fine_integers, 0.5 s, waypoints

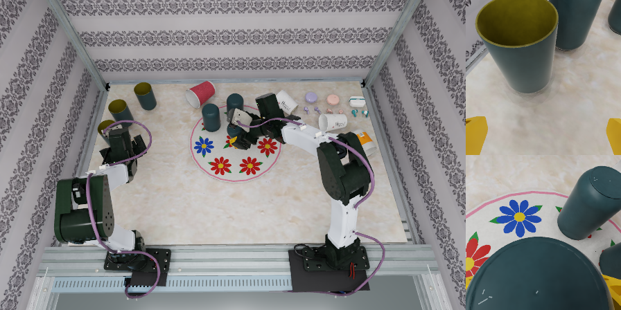R 412 0 113, 30 72 -62, 95 -24 18, 67. L 374 400 86, 71 38 -59, 47 -88 -1, 87. Camera -162 -1 955, 50 1 -87, 0 -100 -1
41207,-22,11304,-19198,-16288,-10817,6666,37351,39957,8579,-25427,-6227,-12781,8662

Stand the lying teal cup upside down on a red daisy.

45076,927,8576,-18640,-12444,-11825,5961,39149,42679,9990,-22638,-7027,-15085,8626
